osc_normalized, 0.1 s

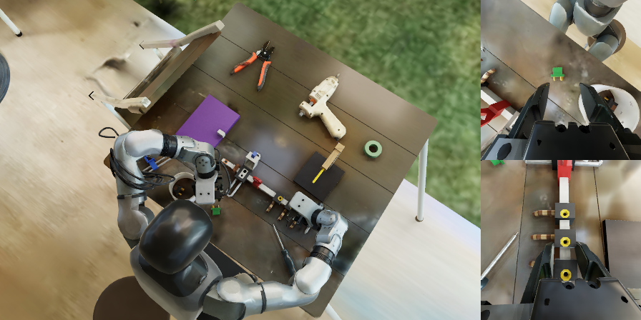R 317 -132 17, -2 65 -76, 100 4 0, 30. L 183 77 58, -39 -32 -86, -63 78 -1, 48. Camera 51 -151 1237, 23 19 -96, 61 -79 -1

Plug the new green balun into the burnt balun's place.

[0.000, 0.000, 0.000, 0.000, 0.000, 0.000, 0.99, 0.004, -0.013, -0.017, 0.005, 0.009, 0.003, -0.19]
